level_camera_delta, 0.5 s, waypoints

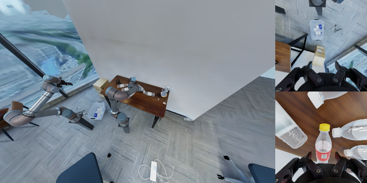R -90 1063 1104, -9 85 53, -99 0 -17, 88. L -1076 863 875, 4 88 48, -100 1 6, 87. Camera 1125, 0 76 65, 100 0 0

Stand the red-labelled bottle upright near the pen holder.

R500534500499500500500 L500500500500500500501
